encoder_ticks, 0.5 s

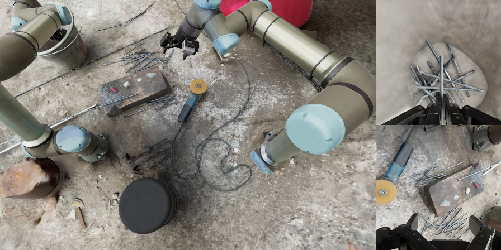R joints 125 -86 97 -117 -70 39, 340 42 299, 0 42 -91, 0 91 42, 87. L joints 96 -69 99 -120 -91 8, 571 670 102, 0 0 -100, 1 100 0, 6. Camera -207 -18 1082, 28 0 -96, -1 -100 -1
3472,1070,3154,722,1252,2487,87,3144,1258,3174,681,1015,2135,6

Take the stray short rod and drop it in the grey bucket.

3472,1070,3154,722,1252,2487,87,3143,1282,3196,636,1016,2135,2
